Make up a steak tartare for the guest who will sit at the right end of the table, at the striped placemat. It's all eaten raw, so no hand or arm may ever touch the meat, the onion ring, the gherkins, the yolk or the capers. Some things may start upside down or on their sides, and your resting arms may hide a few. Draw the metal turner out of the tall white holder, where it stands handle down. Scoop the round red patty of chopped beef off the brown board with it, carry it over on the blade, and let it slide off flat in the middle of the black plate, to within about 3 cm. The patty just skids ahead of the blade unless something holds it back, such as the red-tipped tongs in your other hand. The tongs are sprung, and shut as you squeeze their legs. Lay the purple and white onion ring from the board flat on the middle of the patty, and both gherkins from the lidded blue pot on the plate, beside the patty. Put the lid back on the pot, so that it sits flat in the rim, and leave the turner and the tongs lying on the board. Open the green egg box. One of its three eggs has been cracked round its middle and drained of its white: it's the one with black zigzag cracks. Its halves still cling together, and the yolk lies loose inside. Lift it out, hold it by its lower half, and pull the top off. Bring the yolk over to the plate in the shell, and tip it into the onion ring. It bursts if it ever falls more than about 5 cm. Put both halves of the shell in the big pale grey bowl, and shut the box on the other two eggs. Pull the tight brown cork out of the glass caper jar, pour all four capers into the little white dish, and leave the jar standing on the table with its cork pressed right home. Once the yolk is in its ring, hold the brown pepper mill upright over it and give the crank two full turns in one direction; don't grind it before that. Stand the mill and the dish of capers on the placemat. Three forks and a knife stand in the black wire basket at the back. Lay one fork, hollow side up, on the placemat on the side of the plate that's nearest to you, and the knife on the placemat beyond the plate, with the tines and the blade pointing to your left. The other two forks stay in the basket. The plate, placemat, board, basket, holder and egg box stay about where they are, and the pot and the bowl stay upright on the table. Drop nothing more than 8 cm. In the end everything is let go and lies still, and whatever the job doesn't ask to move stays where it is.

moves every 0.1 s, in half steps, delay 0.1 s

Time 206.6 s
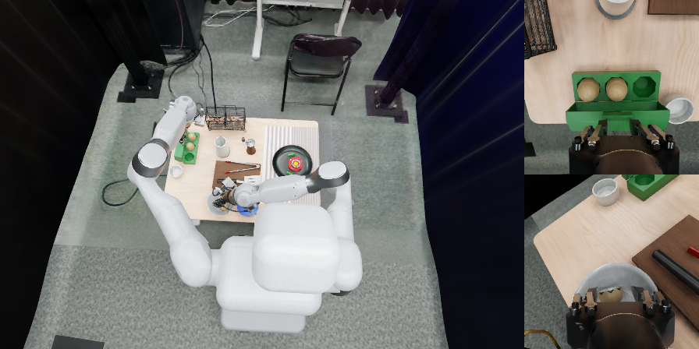C569 R447827342447583518559521578055e573736337 L405810414471596501496500400033e413700333

L548518498498502507500
L544522496498504507500
L537530494500502506500
L533534495500500506500
L530536495498502507500
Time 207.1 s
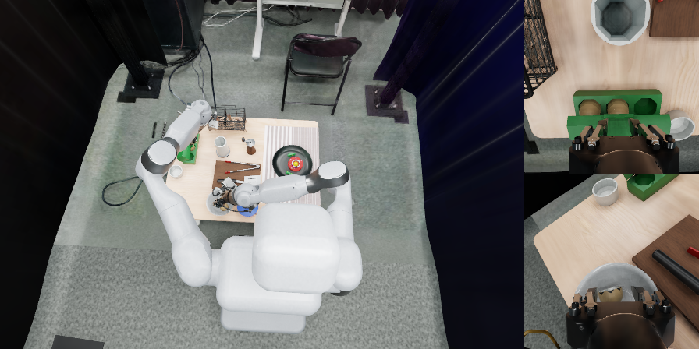C569 R447827342447583518559521578055e573736337 L414815414466594502496500400033e418701336

L527536498500502506500
L516534497500500506500
L509530498
L507522499
L503516500500500503500
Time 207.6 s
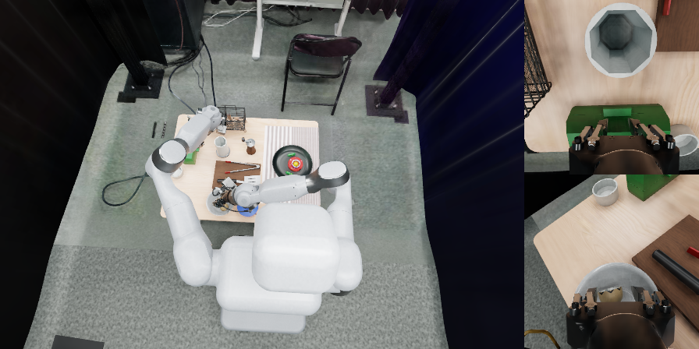C569 R447827342447583518559521578055e573736337 L419822413462592502495500400033e423705339

L511484498
L520452499
L524432503
L521430503
L510462499
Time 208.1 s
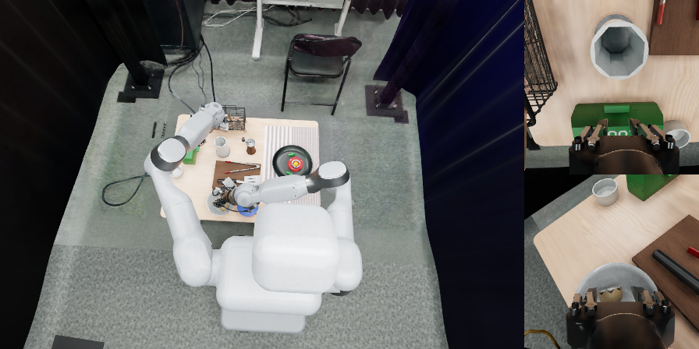C569 R447827342447583518559521578055e573736337 L422814413461592501496500400033e424701339

L503488500
L499502496
hold
hold
hold
R506478498 L490498482501510504510
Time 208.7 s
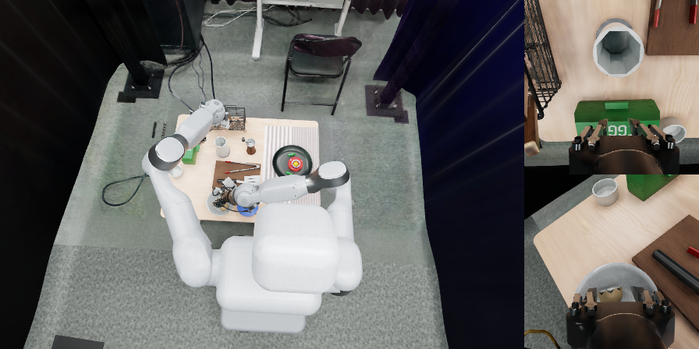C569 R447827342447583518559521578055e574735337 L423810413461592502495500400033e423698338

R510456496 L481494466501518510510
R513436500 L477492452499524511525
R517430498 L480490449502528511520
R511446498e523478502 L483492459502520509512
R504476499e511490501 L484496453502522509513
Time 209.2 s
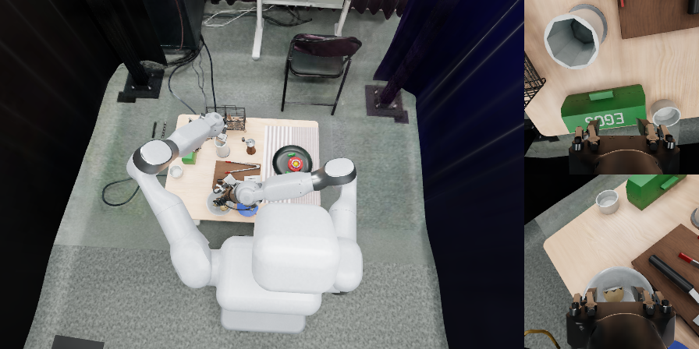C569 R450815341447583517560522577055e578730338 L417809404454588511478500402060e415691332

R502496499 L474494446505530515511
R503500503 L470498431505532515514
R503502503 L474500430503534513509
R503502503 L473504429503534513511
R504502502 L472508431506532513507
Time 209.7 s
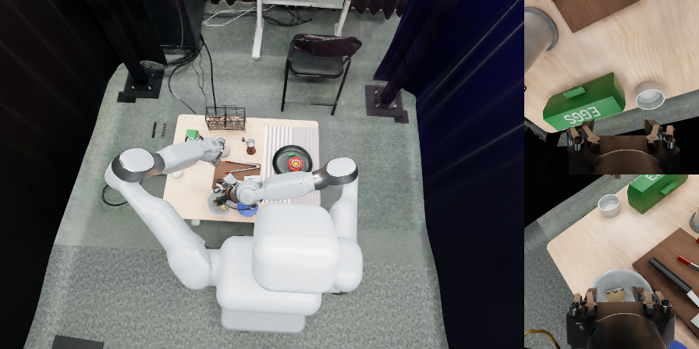C569 R450813341447583517559522578055e578729338 L408807390448579532449501414080e403685321

R504502502 L474524433506530513507
Re498486504 L476536439504526510500e460524469
Re498484504 L481534448501518507500e443548459
L486534459501512504500
L495532473503510503500
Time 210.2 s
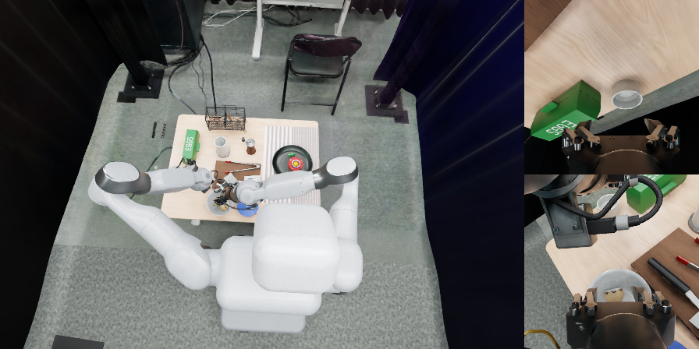C569 R451813341447583518559522577055e578728338 L402813378449572546433500426087e394688313

L493530477501508502500e463550466
L496526480500506500500
L497520484501506502500
L499514490501506502500e480530477
L497514487500502500500e479532473
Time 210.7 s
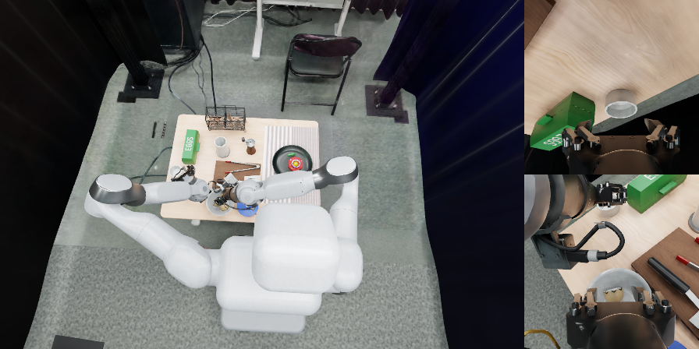C569 R451813341447583518559521578055e578727338 L400818374451570552428500431087e387697307

L499512493502502499500
L499512493501504502500
L499510493
L499512490500504500500e481530472
L502506496e479528470
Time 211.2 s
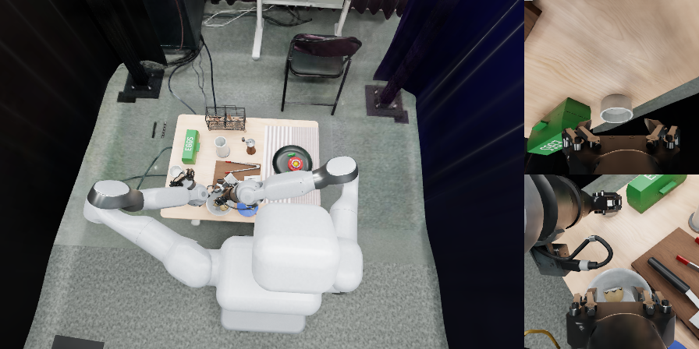C569 R451813341447583518559521578055e578727338 L400821372451569554426500433087e384701303

L499504496
L505500503
hold
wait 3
L491514513
L478528527
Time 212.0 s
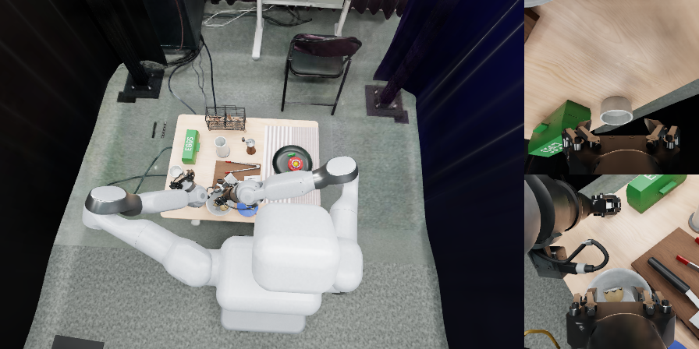C569 R451813341447583518559521578055e578727338 L399822372452569554425500434087e382705300

L471534531
L475530527e495536494
L480524520e491538487
L479522513
L485516513
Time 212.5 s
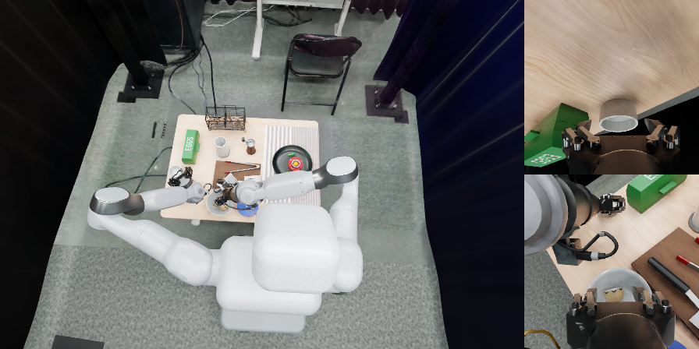C569 R451813341447583518559521578055e578727338 L394829378452569554425500434087e382711300

L491510508
L495508507e496520490
L495510507e494522487
L490510504
L491508505
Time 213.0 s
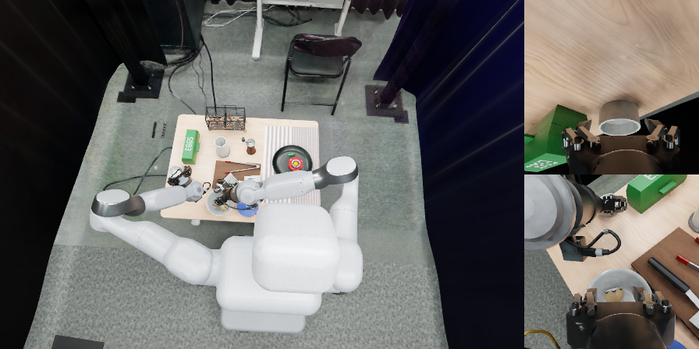C569 R451813341447583518559521578055e578727338 L392832380452569554425500434087e381714299

L492508507
L494508508
L495506504e495518488
L498502501498500501492e494516487
L497502497500498500492
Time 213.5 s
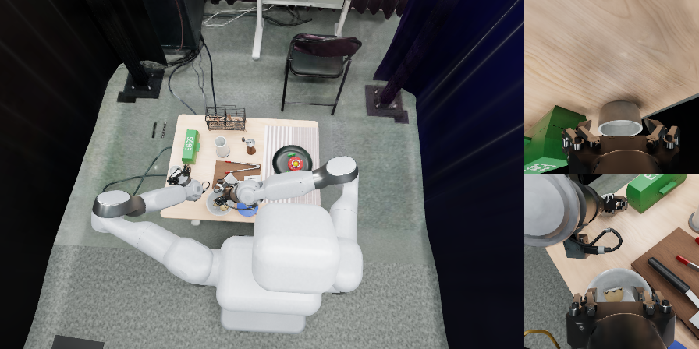C569 R451813341447583518559521578055e578727338 L391833382452569554425500434085e381716299

L498500501500500500484
L498500501500500500484
L498500501500500500484
L498500501500500500484
L498500501500500500484
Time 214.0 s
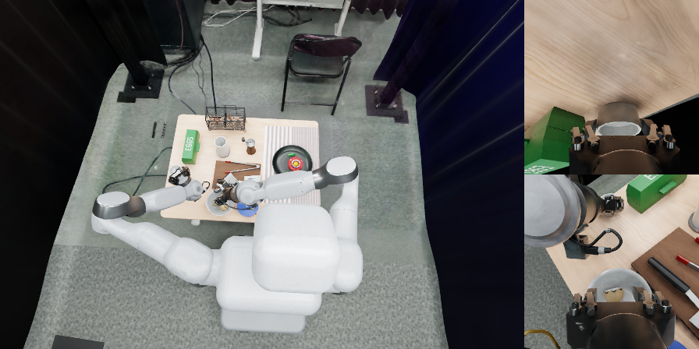C569 R451813341447583518559521578055e578727338 L391833382452569554425500434068e381717298

L498500501500500500492
L498500501500500500492
L500498500500500500492
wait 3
R514498477499496511500 L500474500
R530494453497494521500 L500450500
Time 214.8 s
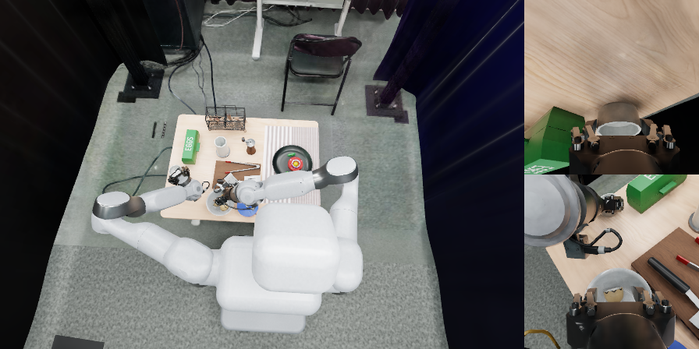C569 R451812341445582518558522578055e580728338 L391833381452569553425499434068e381717297

R546500434494494521500 L502436506
R539496429494492521500 L505434506
R540496431494492521500 L505432506e483492459
R526498459496496511500e550522470 L521434503495502510490e494498487
R510502484e517516486 L538438499489504518490
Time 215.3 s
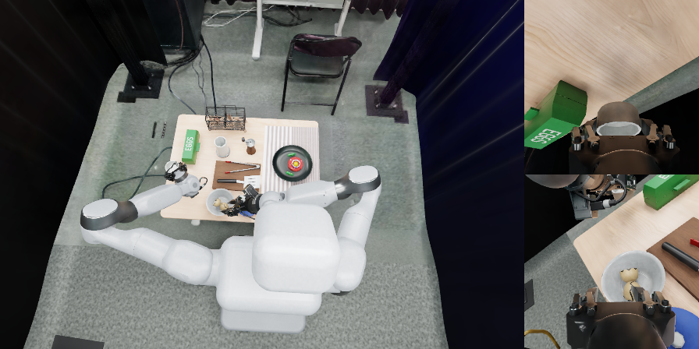C569 R460811327430571511548535580055e599732330 L391817381450569552426497433068e378712291

R497496500 L546450505489508515490
L546450508487508516490
L548448501484506522490
L548458506489506515490
L548462509489506515490
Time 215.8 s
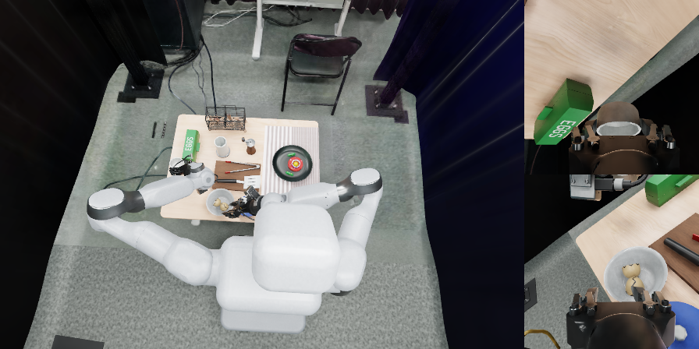C569 R460811325430570511548536580055e601733329 L401805380441566546425475439068e383709301

L551458506486506517490
L561456516487508516490
L551456522490510516490e590400589
L552464526493510514490
L556468528494508511490
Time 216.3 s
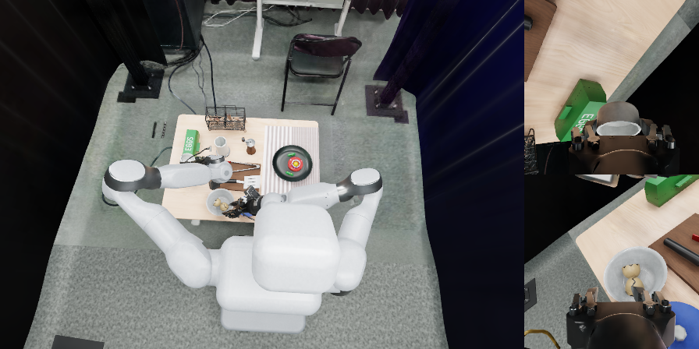C569 R460811326430570511548536580055e601733329 L417795383435563542426458448068e400694321

L536482517495504507490e561454537
L537486524498504501490e555462529
L546490529498504501490
L561486540500508500490
L539494524
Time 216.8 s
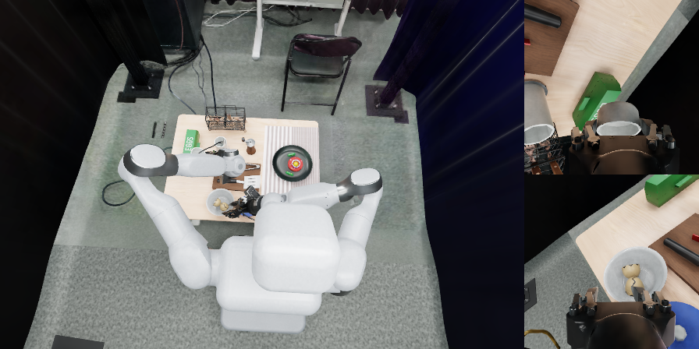C569 R460811326430570511548536580055e601733329 L428792388435563542425454453068e414686330

L538496523499504498490e554468519
L552498526496504498490e572460525
L561482543500508500490
L534490527
L539494524500504500490e550478512
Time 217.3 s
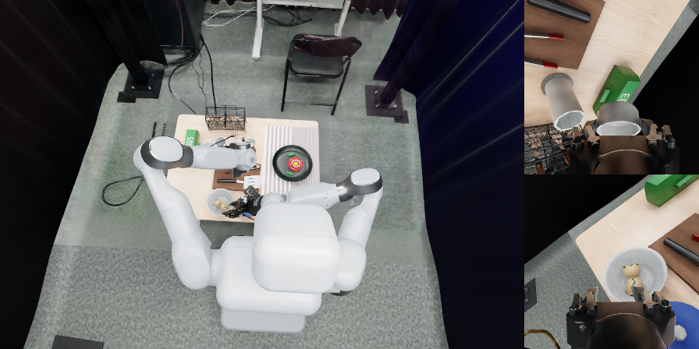C569 R460811326430570511548536580055e601733329 L441791395438565544422455458068e426681335

L553496528497506500490e568472515
L562486541500508500490
L532490528
L539494524499504498490
L553496528496506498490e549490508
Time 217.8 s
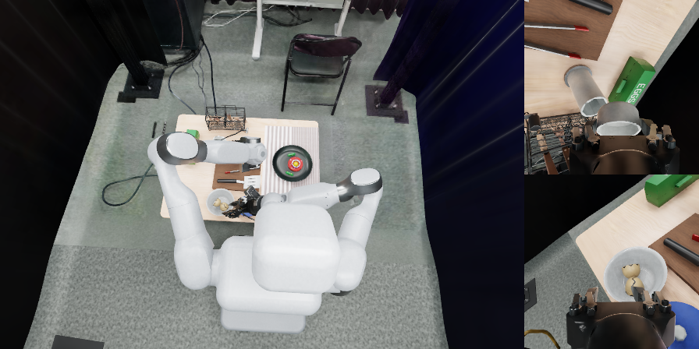C569 R460811326430570511548536580055e601733329 L453789402441567545419454463068e438678338

L568492536499506496490e559490510
L536490527
L536492527500504500490
L553494531497506500490
L568492536497506497490
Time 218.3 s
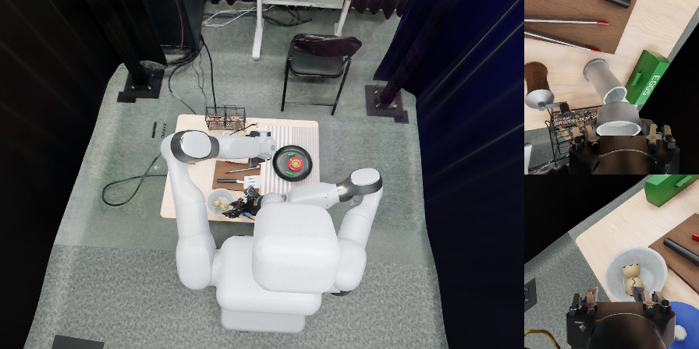C569 R460811326430570511548536580055e601733329 L465788408444568547417455467068e447678339

L541496523
L539498524500504497490
L552500529499506496490
L568498536499508496490
L541498523
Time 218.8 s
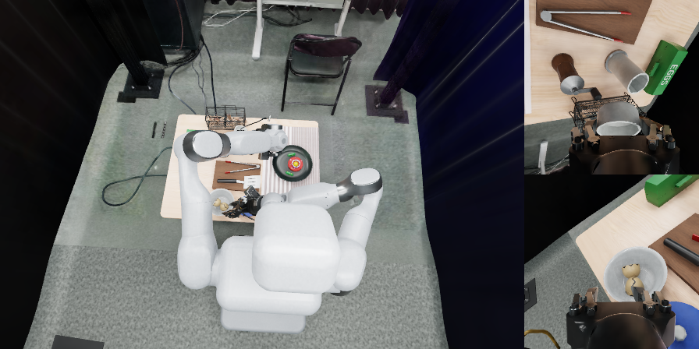C569 R460811326430570511548536580055e601733329 L478787415448570549414456473068e454680341

L538508523502504496490e508528509
L550514531502508493490e508538512
L561520534501508492490
L538510523500504494490
L537518524503506492490
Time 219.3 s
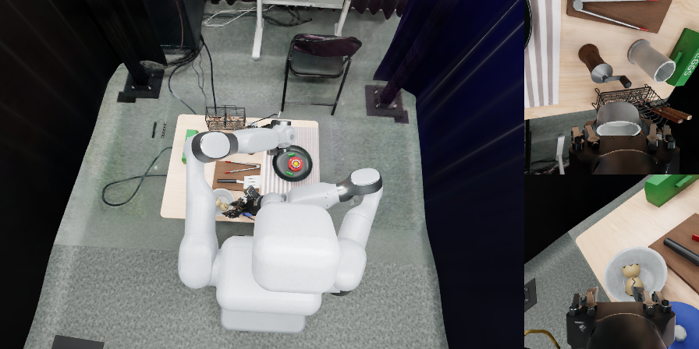C569 R460811326430570511548536580055e601733329 L491790422455573552411461478068e459688344

L544528533505510488490e496544511
L553538534505510488490e495556512
L531528518501504492490
L526532517504506489490
L538540528508510485490
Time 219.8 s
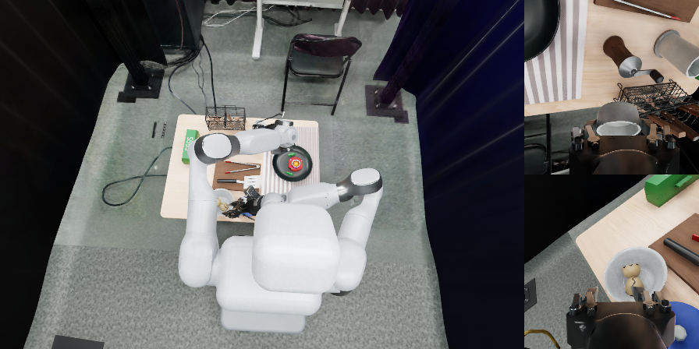C569 R460811326430570511548536580055e601733329 L501796429465574558406469483068e459696346

L536554530508510485490e481566509
L519534518505506490490e477560507
L519542513502504487490
L532546525507508483490
L532560525508510482490
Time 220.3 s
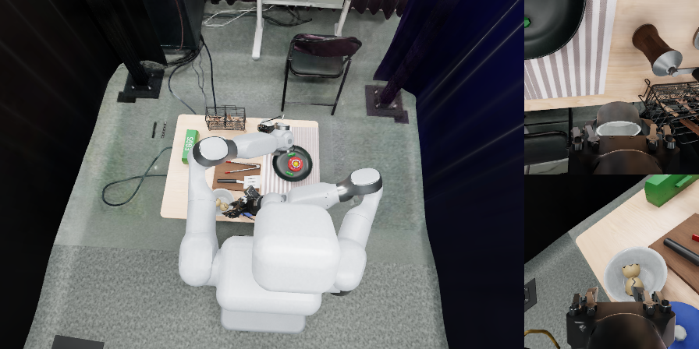C569 R460811326430570511548536580055e601733329 L510807436482573566402484491068e455708347

L515540514505506490490e482554497
L509540516505504490490e480560496
L528550523507508483490
L527560522507508483490
L512538514505504490490
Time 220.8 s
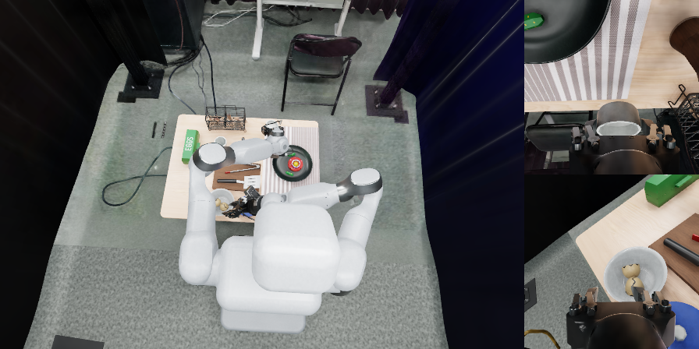C569 R460811326430570511548536580055e601733329 L517819442497570571400498498068e453721346

L502534506e499542493
L504534507e501546492
L503542500500500497490
L504530502
L501522502
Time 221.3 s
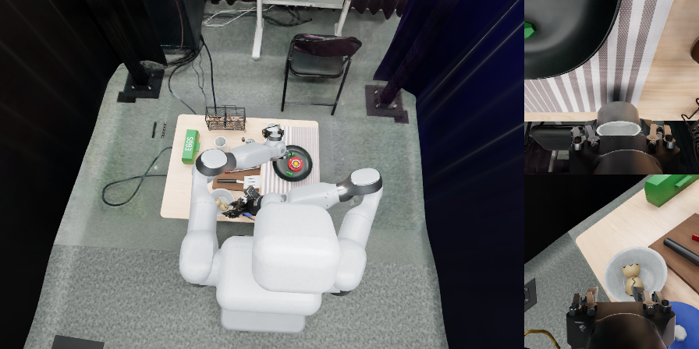C569 R460811326430570511548536580055e601733329 L518827443499569572400499499068e454730344

L501512502
L500512500e495524494
L501512502e493528492
L499518498
L496514501
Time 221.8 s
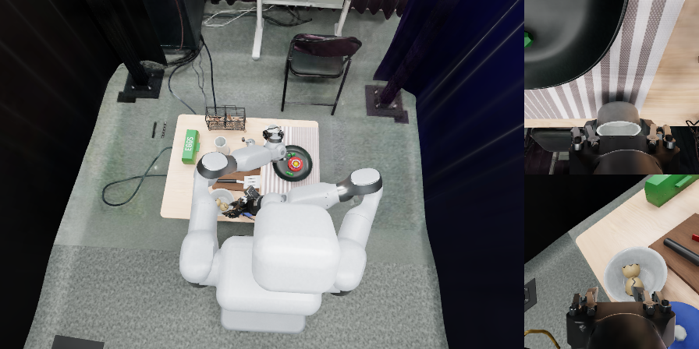C569 R460811326430570511548536580055e601733329 L518831443499569572400499499068e454734343

L501512502
L504510499
L503506500
Le495512497
L501500502500500500521e495510497
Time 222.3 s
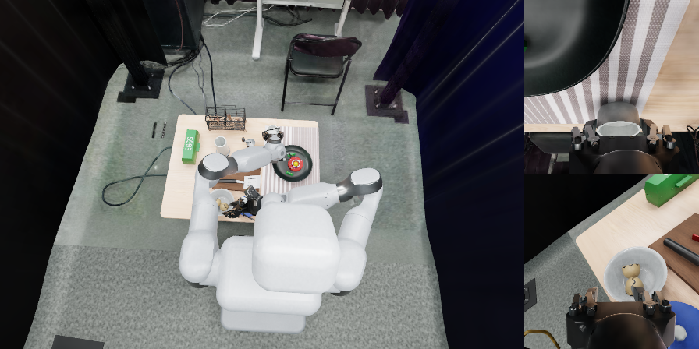C569 R460811326430570511548536580055e601733329 L518833443499569572400499499068e455736343

L499502498499500498521
L496500501500500500515
hold
hold
hold
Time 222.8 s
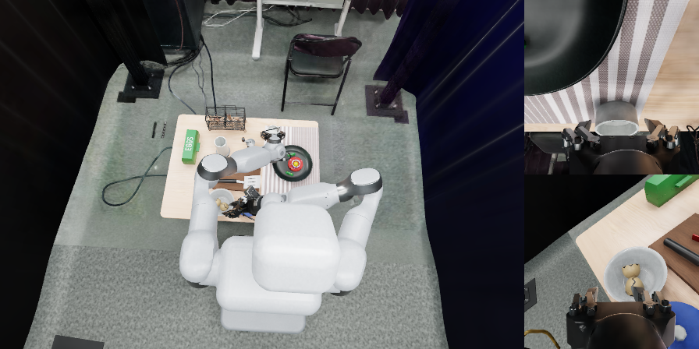C569 R460811326430570511548536580055e603732328 L518833443499569572400500499087e453736343

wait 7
R526498499506496500500 L501482486
R554496498508492501500 L502464472
R570498492509492498500 L502450466
R570496492511492498500 L504448462
R563494490510490499500e563484456 L505452464e461490497
R564496492509492498500e563484451 L506472479e475504495
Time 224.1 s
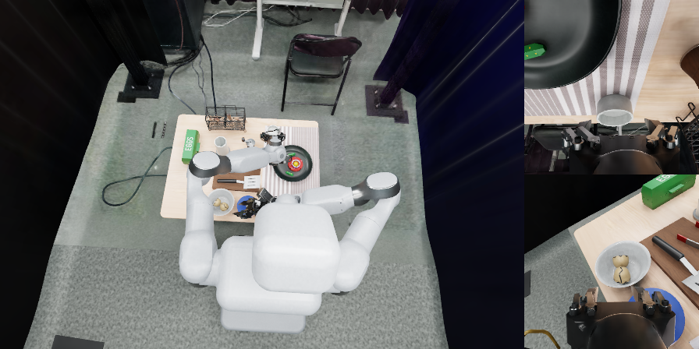C569 R477810325429570513542527587055e616727320 L518822435498569572400498499087e447732343

R567494492510492499500 L505494493
R563496490508492501500 L499504498
R566496493509492498505
R569494494510492499505
R563494493510492499500e552478434
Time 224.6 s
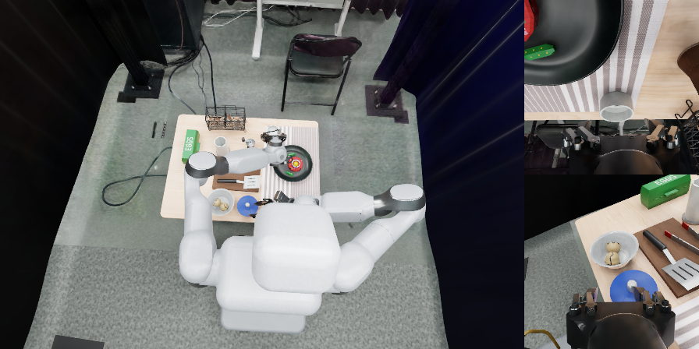C569 R494808325428568514535518592059e631721306 L518821434499569572400499500087e445733343

R564496492509492498500
R566494493510492499500
R563496496510494499500 Le493514495
R564496495508494501500 Le493514495
R564494495510492499500
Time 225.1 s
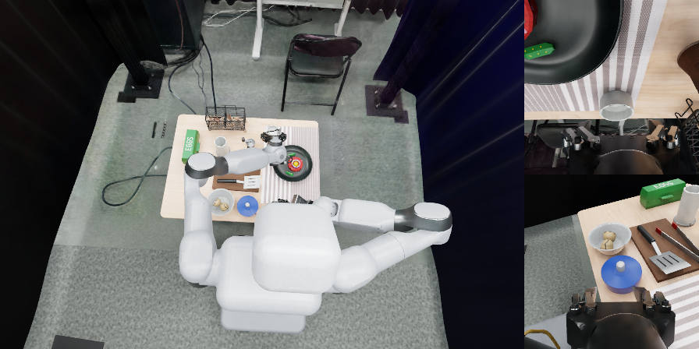C569 R511807323428567515528509596059e642715288 L518822434499569572400500500087e445734342

R561496497509494498500
R534496497e515498450
R528498499504498502500e510502457
R530498498506496500500
R533500501504498499500
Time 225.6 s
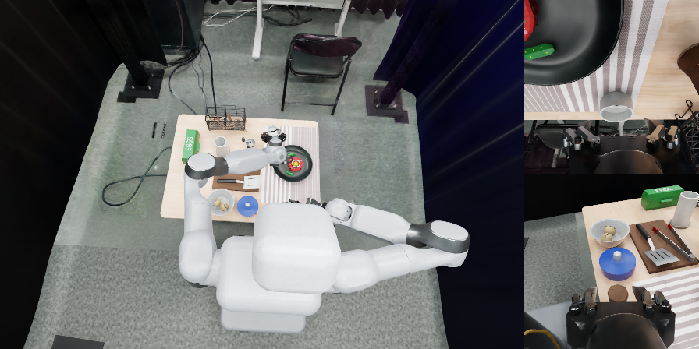C569 R521806322427567516524503597059e647712274 L518822434499569572400500499087e444735342

R524498500503498500500
R520500501503498500500 Le496512495
R517500501 Le495514494
R516500500502498499500
R514500501
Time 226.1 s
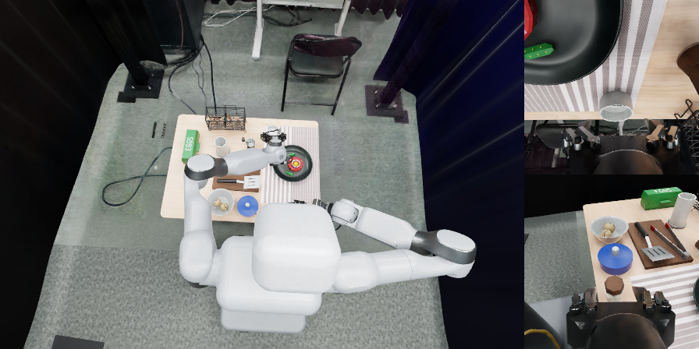C569 R527806322427567516522500598059e648711266 L518822434499569572400499499087e444736342

R514500501503498500500
R514502501
R510502499
R506502500
R503500500
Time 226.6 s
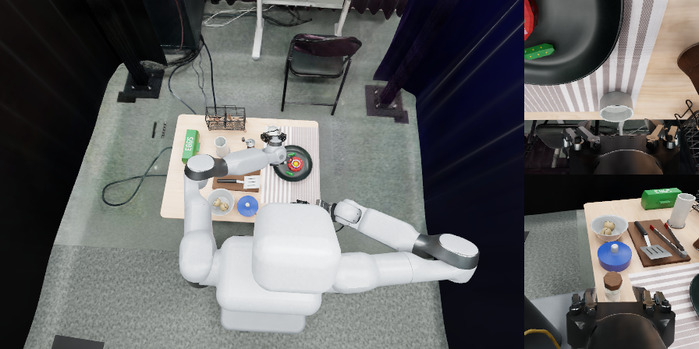C569 R529806322427566517521499598059e648711265 L518822434499569572400500499087e444736341

R500502500
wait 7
R485514505
R470528508
R464534502
R470532502
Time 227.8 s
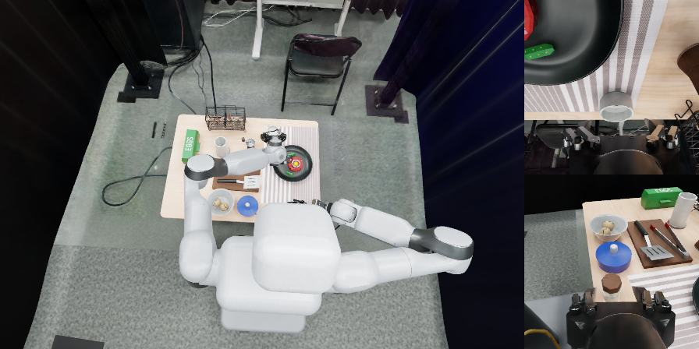C569 R525809324427566517521498598059e647712271 L518822434499569572400500499087e444736341

R476526503
R482522500
R484516500
R492510499
R494508500
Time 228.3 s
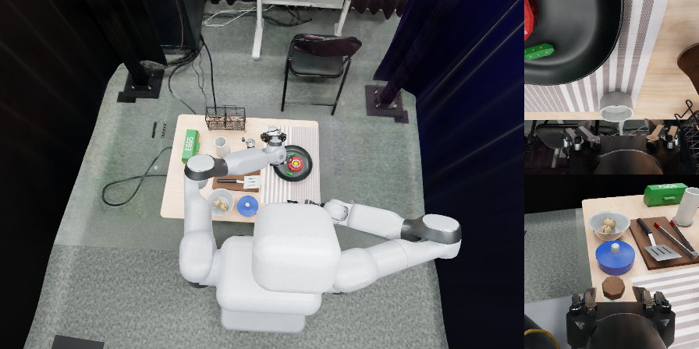C569 R519815324427566517521498598059e644715281 L518822434499569572400500499087e444736341

R491510502
R490510501
R490510501
R489510502
R493506501
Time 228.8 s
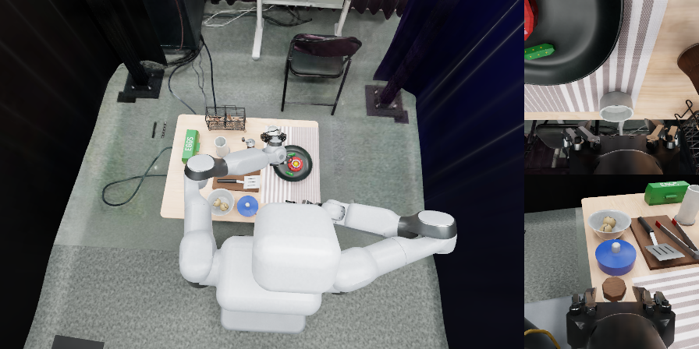C569 R517817325427566517521499598059e643716284 L518822434499569572400500499087e444736341

R498500501500500500460
R500498503500500500460
R498498501500500500460
R500498503500500500461
R498498501500500500461
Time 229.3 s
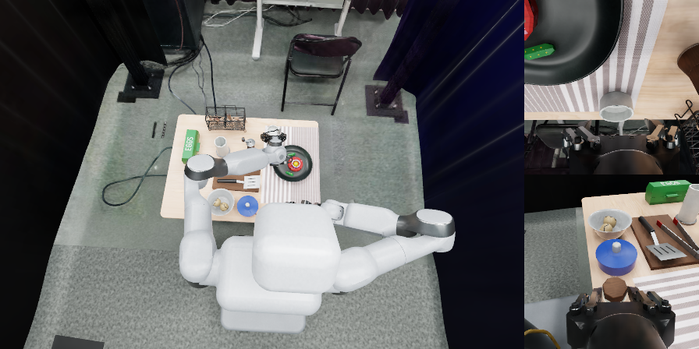C569 R517818325427567516521499598040e643717286 L518822434499569572400500499087e444736341

R498498501502500499461
hold
hold
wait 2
R500474503 L488472489504504499500
R500448503 L475446480509506495500
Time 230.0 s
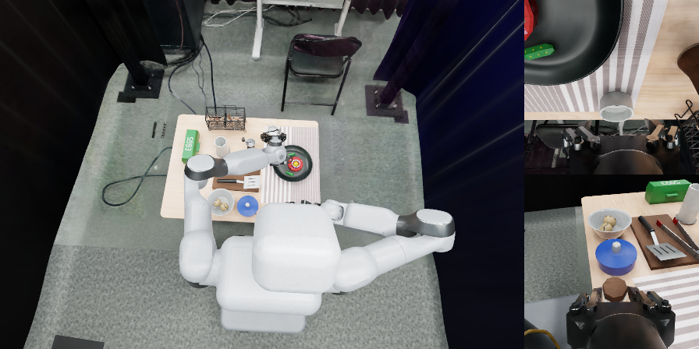C569 R517817325428567517521499598040e643716285 L518821434500569572400500500087e442735341

R488416508501502504490 L464416473513510494494
R481402509501504504490 L463402463515514495494
R457402527504512502490 L461398457516514494492
R437410541504518502490 L459402453516514491495e397470454
R428412542504518502490e476510563 L450414445519518491494e387480437
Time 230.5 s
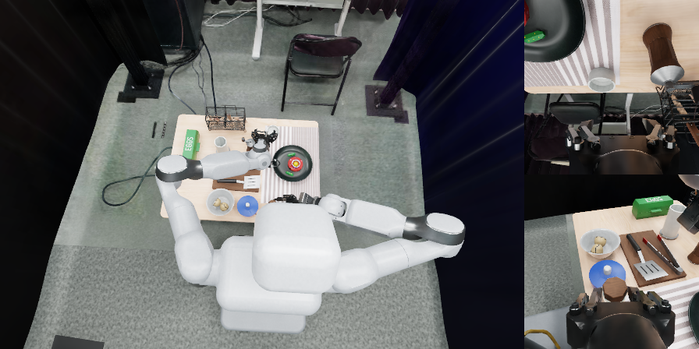C569 R510795331430567525531498595040e643712285 L505797426511557581401504510078e417726333

R429416546504520502490e468510576 L443422441522520489500
R436428537504516505490 L443452441519516491494
R451442529503512503490 L450474445516514494500
R458448531501512502490 L454482447515516493500
R470462521503506500490e474472544 L466494463509510495500
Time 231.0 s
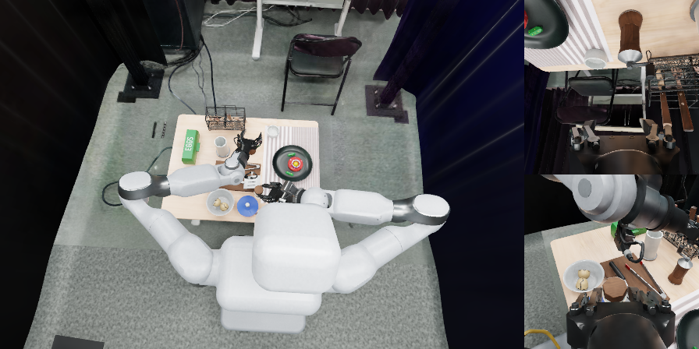C569 R496779342434566537546497588040e635712301 L491782413528540587404508527071e393722315

R478462527500508503490e476464534 L461504465509508495500
R479456540498516504490 L459498456515514493500
R472446550500518506490 L437512449516514494500
R479462531498510504490 L461510465509508495500e467504441
R487462537497510505490e486466515 L460514466507508496495e473506444
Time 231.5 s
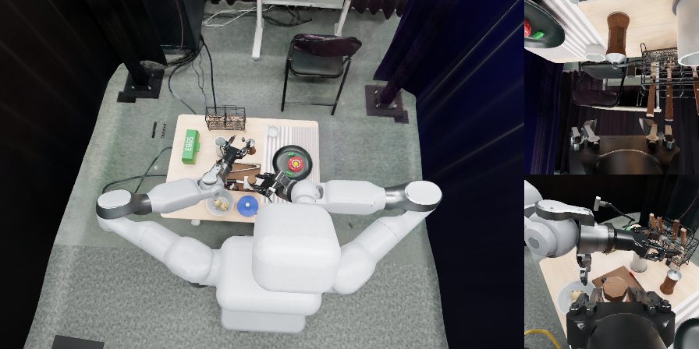C569 R491770349437565542555500584040e629707310 L481782405538528588407509536071e382720299

R491454548494516508490e486460512 L459500459518514493495
R491446560495518510490 L437514454516512494500
R493462541498510507490 L458518467507508496500
R491468545494512508490 L458518470507508496500
R488468553488516510490e483480514 L456514461516512494500
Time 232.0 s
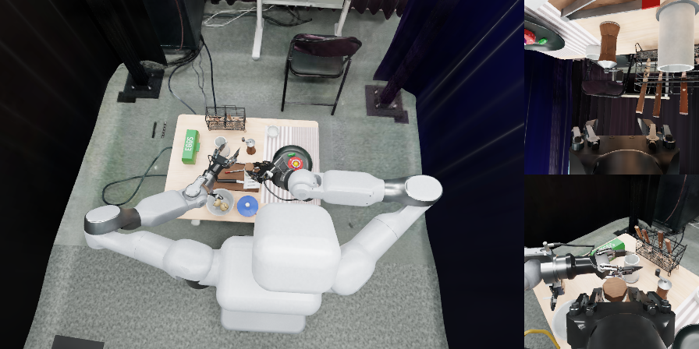C569 R489760359438564545564508577040e625701313 L471782396548514586412509547067e376720286

R485458568491518513490e480480517 L435530456515510495500e489508457
R492472549494512508490 L457526469509508498500e493518461
R480498541492508507490 L456524474510506496500
R463516543489506509490 L456522464515512493500
R457524551486506512490 L434536454518512493500e514622363
